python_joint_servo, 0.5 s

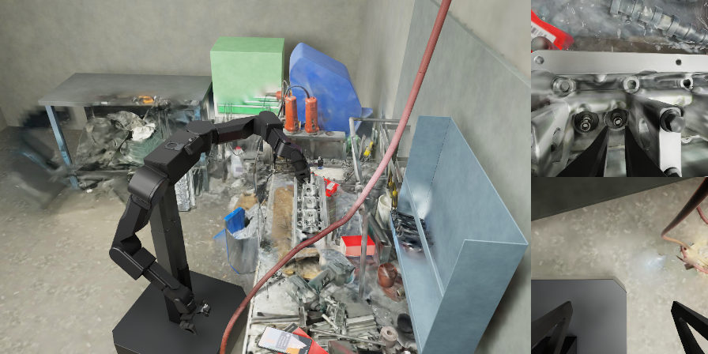R joints 23 8 -3 -79 -7 4 30, 313 -271 -328, 44 0 -90, 0 -100 0, 99. L joints 81 -53 -82 105 108 66 -48, 615 285 135, 42 -7 -91, 27 -94 20, 15. Torso joints 12. Base. Camera 980 -1190 1214, -30 77 -56, 93 36 0
right.servo_j([0.395, 0.144, -0.046, -1.375, -0.130, 0.070, 0.532])
right.gripper.move(0.099)
left.servo_j([1.416, -0.923, -1.425, 1.826, 1.877, 1.145, -0.839])
left.gripper.move(0.015)
torso.move(0.012)
base.move(0.000, 0.000, 0.000)

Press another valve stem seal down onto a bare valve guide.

left.servo_j([1.426, -0.926, -1.430, 1.827, 1.877, 1.145, -0.853])
left.gripper.move(0.024)
